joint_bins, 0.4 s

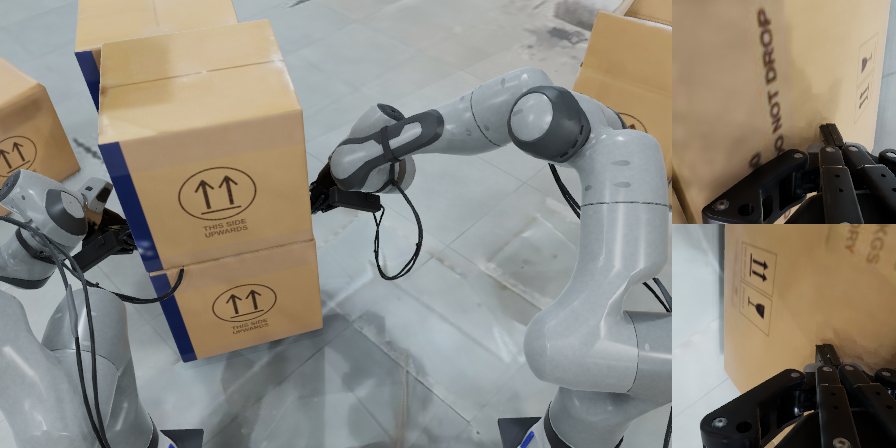R joints -7 51 44 -105 -3 160 7, 566 86 250, 1 57 -82, -30 79 54, 0. L joints 92 39 -67 -146 1 162 19, 482 429 250, 27 -50 -82, -10 84 -54, 0. Camera -450 0 1253, 70 1 -71, -2 -100 -4

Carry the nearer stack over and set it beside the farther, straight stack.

151 137 119 151 126 124 138 1 136 132 134 141 131 112 138 0
